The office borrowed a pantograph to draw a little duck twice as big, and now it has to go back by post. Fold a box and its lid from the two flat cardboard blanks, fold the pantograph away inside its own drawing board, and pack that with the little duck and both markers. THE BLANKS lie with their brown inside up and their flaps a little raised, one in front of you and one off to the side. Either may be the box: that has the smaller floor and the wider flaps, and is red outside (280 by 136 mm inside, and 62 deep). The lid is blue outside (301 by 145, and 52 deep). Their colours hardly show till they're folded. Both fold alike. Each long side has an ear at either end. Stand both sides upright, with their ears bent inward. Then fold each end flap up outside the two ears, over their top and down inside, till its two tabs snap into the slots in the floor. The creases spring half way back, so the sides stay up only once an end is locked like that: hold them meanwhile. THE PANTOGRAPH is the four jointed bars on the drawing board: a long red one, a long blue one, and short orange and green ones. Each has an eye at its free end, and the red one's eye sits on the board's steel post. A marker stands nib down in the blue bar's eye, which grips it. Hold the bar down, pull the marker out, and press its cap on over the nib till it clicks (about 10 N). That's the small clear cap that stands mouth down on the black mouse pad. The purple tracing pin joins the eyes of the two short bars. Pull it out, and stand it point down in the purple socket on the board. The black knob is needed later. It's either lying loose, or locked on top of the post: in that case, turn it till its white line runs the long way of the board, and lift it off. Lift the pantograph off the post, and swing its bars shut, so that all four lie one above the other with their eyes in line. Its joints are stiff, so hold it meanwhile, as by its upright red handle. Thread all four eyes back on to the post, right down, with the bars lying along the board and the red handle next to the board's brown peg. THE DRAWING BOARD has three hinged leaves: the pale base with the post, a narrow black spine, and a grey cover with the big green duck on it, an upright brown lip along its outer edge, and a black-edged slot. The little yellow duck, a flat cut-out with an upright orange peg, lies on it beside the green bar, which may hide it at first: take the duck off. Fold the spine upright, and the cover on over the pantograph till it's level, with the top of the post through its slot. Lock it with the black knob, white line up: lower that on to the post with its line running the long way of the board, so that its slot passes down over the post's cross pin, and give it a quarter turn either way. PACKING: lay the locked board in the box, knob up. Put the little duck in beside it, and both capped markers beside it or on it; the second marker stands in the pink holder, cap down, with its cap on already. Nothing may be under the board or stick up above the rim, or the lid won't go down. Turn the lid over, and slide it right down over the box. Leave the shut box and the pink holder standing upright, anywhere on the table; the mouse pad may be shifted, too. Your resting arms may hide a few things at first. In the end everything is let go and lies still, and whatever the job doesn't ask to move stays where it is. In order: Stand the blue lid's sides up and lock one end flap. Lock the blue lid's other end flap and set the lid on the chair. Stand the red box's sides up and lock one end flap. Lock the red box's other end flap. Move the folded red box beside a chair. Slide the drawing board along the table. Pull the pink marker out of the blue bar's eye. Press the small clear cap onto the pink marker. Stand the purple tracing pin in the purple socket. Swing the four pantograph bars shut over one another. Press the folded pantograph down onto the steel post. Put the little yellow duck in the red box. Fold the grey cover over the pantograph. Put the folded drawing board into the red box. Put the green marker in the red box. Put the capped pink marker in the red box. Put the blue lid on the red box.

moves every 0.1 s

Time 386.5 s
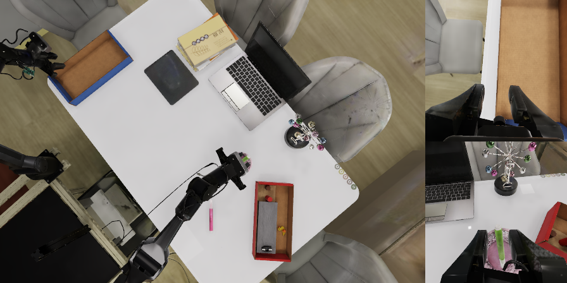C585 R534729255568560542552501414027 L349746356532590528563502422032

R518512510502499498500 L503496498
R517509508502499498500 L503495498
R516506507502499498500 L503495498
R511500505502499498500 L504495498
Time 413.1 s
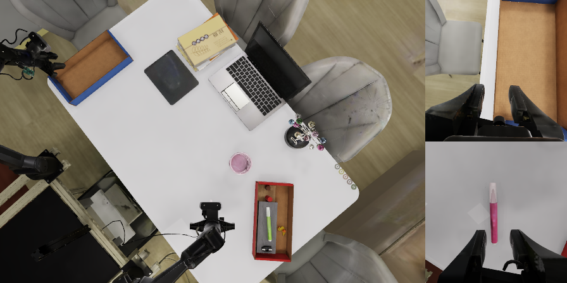C585 R504750195501600503600499499031 L350746355534590528564501423032

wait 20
R499513503500499499500
R498526507
R497532506
R497532505
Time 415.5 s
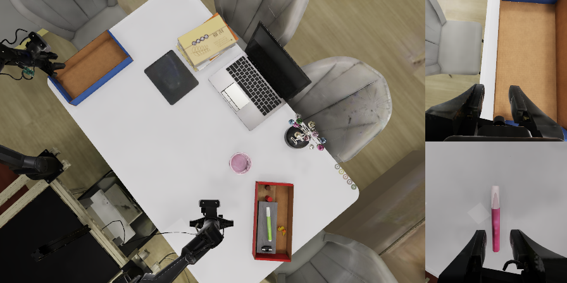C585 R503757197501600503600499500031 L350746355534590528564501423032

R498528502500499500500
R499525500
R499520499
R499515499
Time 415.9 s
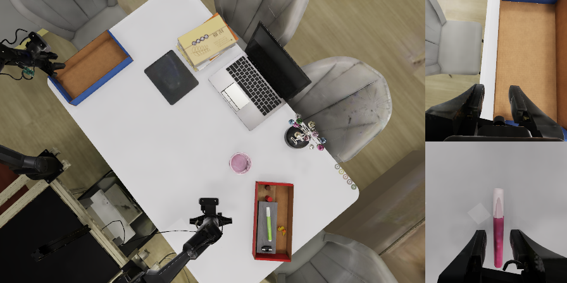C585 R502763197501600502600499500031 L350746355534590528564501423032

R499509499500499499495
R499505500500499499495
R499504499500500500490
R500504499500500500490
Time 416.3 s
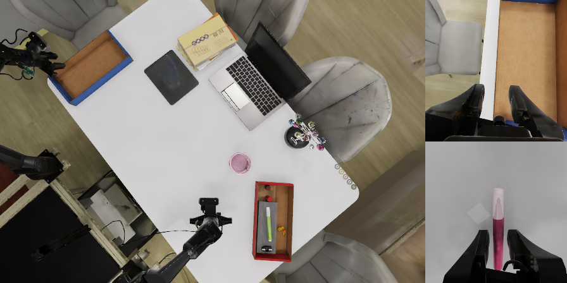C585 R502764197501600502600499501022 L350746355534590528564501423032

R500503499500500500490
R499503500500500500491
R499503500500500500492
R500503500500500499494
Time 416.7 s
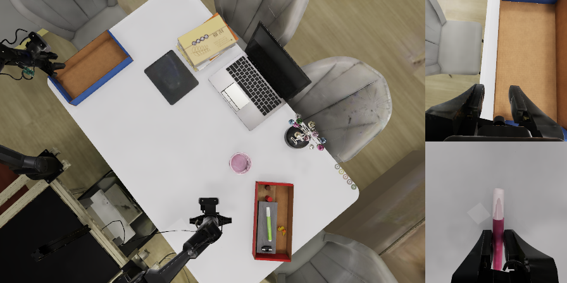C585 R502765197501600502600499501013 L350746355534590528564501423032

R500503500500500499494
R500503500500500499495
R500503499500500500495
R501490499501500500505
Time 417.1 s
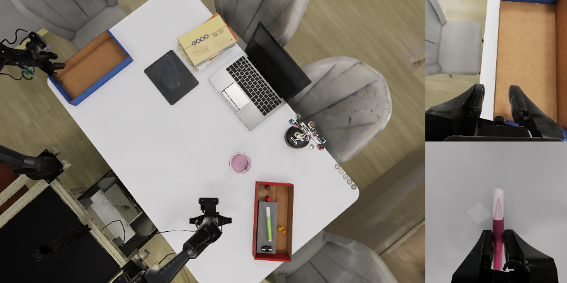C585 R502764197501600502600499501013 L350746355534590528564501423032

R501476499
R502467499502500499500
R502461499
R502461498503500498500
